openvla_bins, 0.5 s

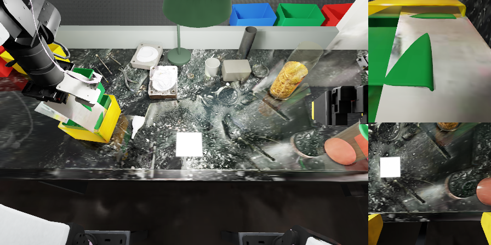R 321 -22 351, 0 3 100, 100 2 0, 94. L -307 -62 451, -22 40 89, -13 89 -44, 3. Camera 553, 0 -50 -87

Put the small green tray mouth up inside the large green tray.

128 128 128 128 128 128 255 126 128 129 126 128 131 1
